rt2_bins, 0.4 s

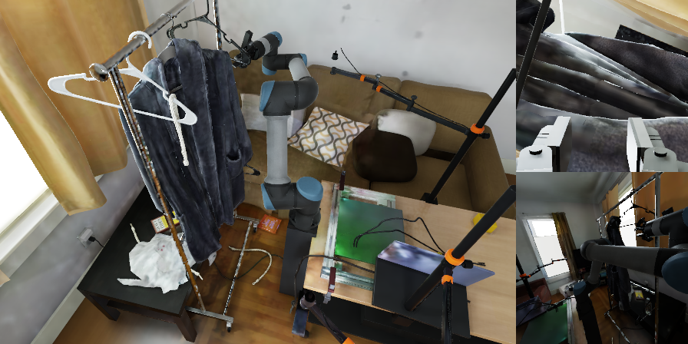R 297 407 1359, -93 36 0, 14 35 -93, 30. Camera -862 -11 1932, 67 19 -72, 27 -96 0

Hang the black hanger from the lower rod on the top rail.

0 149 127 41 114 124 133 166
